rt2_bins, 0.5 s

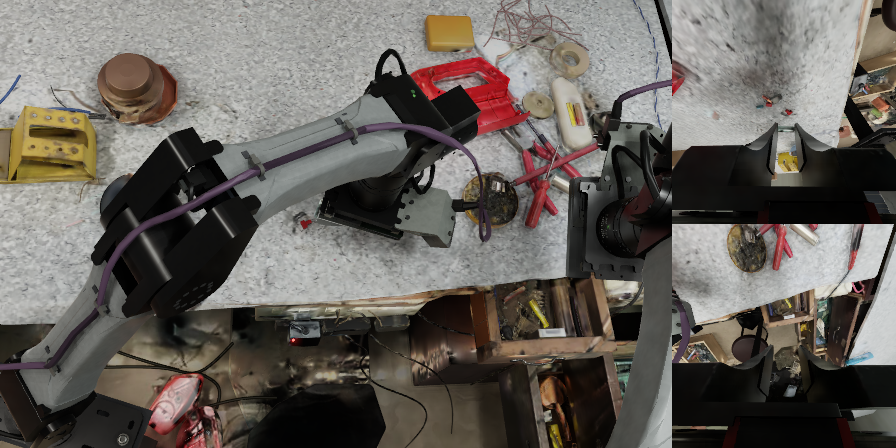R 314 -292 178, 35 -7 -94, 22 -96 15, 39. L 331 -2 55, -3 3 -100, -100 -2 3, 26. Camera -2 -3 843, 37 -1 -93, 28 -95 13

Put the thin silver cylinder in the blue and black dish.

0 128 128 128 128 128 128 137 122 157 138 126 125 168 186
